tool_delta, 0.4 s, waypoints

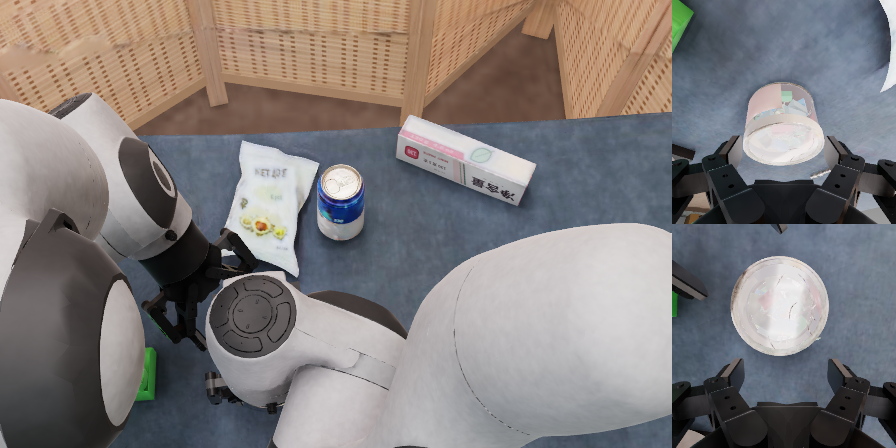R -73 910 260, -2 99 10, 99 1 17, 74. L -131 911 349, 42 84 -34, 68 -4 73, 74. Camera 1017, 0 88 47, 100 0 0

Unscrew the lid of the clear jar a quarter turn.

R498496516500500495501 L507501511500498491501
